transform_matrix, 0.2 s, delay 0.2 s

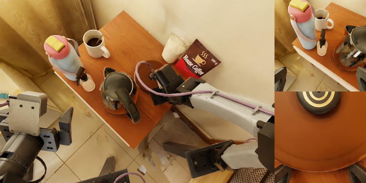R 311 -85 15, 25 3 -97, 20 -98 2, 71. L 275 275 296, 72 -30 -62, -37 -93 2, 89. Camera 183 127 710, 21 -16 -97, -23 -97 11
right matrix: 0.947 0.201 0.250 0.311 0.201 -0.979 0.029 -0.085 0.250 0.023 -0.968 0.015; gripper: 0.071
left matrix: 0.583 -0.373 0.721 0.275 -0.219 -0.927 -0.303 0.275 0.782 0.019 -0.622 0.296; gripper: 0.089

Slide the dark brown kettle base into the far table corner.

right matrix: 0.908 0.309 0.282 0.381 0.295 -0.951 0.090 -0.067 0.296 0.001 -0.955 0.019
left gripper: 0.090
